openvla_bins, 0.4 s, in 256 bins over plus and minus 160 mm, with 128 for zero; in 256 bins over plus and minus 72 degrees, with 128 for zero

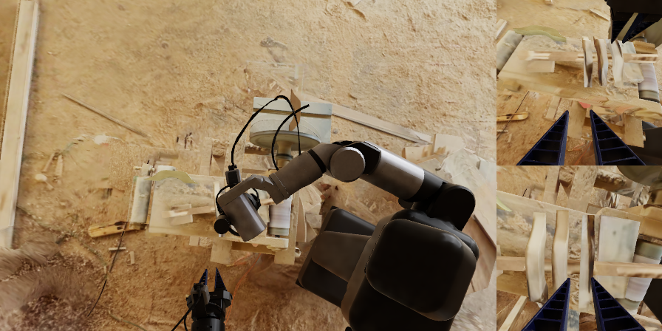R -28 120 1070, -6 -3 100, 98 -18 6, 28. L -109 314 1000, -4 -69 72, 99 -13 -7, 30. Camera 1172, 0 -16 -99

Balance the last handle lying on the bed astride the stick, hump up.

77 96 133 148 103 91 68 128 128 128 128 128 128 73
